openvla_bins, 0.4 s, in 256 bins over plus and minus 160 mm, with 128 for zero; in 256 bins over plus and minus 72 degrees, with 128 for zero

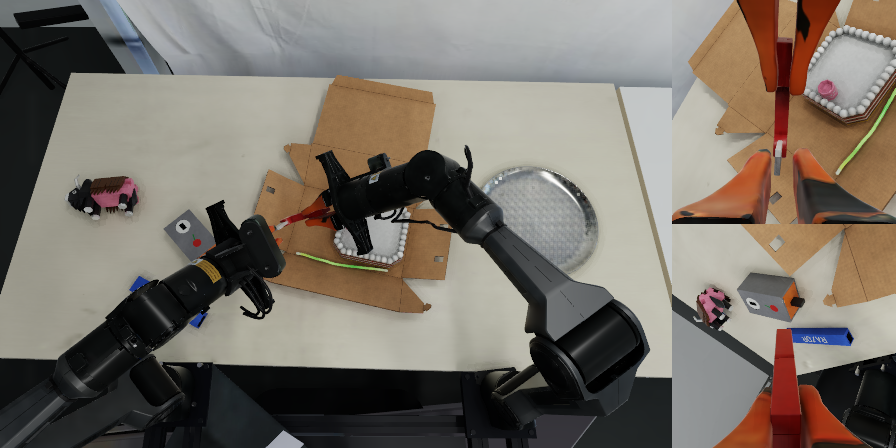R -37 -17 698, -74 21 63, 38 91 15, 12. L -101 20 663, 45 -36 82, 41 90 16, 13. Camera 885, 0 -37 -93

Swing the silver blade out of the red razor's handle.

128 128 128 128 128 128 0 133 126 122 129 130 128 32
